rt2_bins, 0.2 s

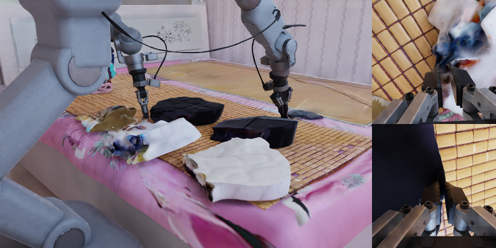R 711 -255 74, 32 1 -95, 94 -13 32, 10. L 302 92 70, 2 -21 -98, -45 -87 18, 10. Camera -481 -1021 497, 63 71 -32, 75 -66 0

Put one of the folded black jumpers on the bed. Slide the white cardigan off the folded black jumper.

0 128 128 128 128 128 128 255 128 128 128 128 128 128 255
